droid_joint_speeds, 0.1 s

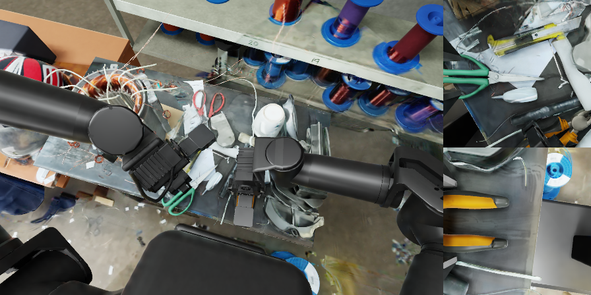R joints -82 -26 110 -108 15 -12 75, 290 -34 15, -10 -9 -99, -14 99 -8, 76. L joints 52 131 44 -140 158 33 54, 250 151 136, 4 -3 -100, -51 -86 0, 33. Camera 165 11 751, 32 9 -94, 27 -96 0

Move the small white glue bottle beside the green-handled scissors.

[0.00, 0.00, 0.00, 0.00, 0.00, 0.00, 0.00, 0.22, 0.00, 0.00, 0.00, 0.00, 0.00, 0.00, 0.00, 0.69]
